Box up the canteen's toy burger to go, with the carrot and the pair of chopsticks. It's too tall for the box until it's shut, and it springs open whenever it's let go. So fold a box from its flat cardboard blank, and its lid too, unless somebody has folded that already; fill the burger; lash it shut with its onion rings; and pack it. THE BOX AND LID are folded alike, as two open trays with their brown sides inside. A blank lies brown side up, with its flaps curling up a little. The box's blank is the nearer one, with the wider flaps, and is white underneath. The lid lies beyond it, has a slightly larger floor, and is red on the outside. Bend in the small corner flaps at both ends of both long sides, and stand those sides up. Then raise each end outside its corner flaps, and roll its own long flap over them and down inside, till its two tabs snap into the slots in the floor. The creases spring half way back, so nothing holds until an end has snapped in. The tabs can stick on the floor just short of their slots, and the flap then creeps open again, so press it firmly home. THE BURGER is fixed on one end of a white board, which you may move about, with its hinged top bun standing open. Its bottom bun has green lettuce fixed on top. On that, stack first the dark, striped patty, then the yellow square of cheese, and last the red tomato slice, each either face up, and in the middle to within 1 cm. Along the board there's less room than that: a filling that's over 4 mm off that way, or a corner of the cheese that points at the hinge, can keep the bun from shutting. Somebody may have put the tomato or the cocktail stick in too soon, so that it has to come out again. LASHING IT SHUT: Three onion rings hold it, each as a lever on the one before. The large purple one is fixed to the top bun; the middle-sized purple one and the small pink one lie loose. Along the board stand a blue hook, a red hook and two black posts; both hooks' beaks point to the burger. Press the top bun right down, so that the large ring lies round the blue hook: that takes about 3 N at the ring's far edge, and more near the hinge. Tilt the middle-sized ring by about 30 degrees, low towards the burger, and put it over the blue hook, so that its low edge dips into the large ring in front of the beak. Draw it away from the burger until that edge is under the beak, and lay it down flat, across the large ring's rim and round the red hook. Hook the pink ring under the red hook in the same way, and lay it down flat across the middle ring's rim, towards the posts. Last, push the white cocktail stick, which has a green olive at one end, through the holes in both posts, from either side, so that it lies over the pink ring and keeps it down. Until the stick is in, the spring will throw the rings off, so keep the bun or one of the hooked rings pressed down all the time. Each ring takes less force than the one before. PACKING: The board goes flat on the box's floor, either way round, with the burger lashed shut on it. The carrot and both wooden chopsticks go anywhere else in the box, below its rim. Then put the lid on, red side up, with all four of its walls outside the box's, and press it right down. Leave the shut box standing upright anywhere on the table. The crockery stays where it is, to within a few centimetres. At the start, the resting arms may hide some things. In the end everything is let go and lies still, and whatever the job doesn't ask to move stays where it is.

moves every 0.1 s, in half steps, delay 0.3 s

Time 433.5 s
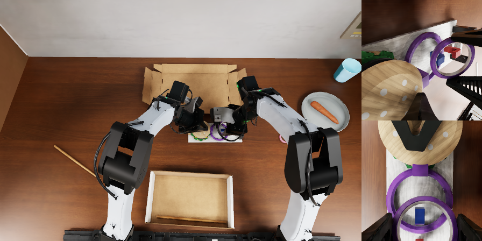C564 R541707340461592503501497600059 L528704340571571496571429498000

R498524492492500498500 L478522507501494510500
R500516494 L478522507501494510500
R500506498 L478522507501494510500
L478522507501494510500
L478522507501494510500
L478522507501494510500
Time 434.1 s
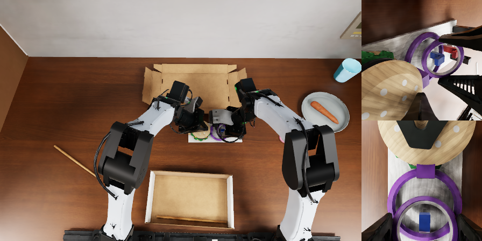C564 R541710339462593500500501600059 L528704340571571496571429498000

L478522507501494510500
L478522507501494510500
L478522507501494510500
R508498504 L478522507501494510500
R516498503 L478522507501494510500
R522498503 L478522507501494510500
R520498503 L480522507501494510500
R522498503 L478522507501494510500
R526498503 L478522507501494510500
R528498502 L478522507501494510500
R528498500 L478522507501494510500
R522498501 L478522507501494510500
R516498499 L478522507501494510500
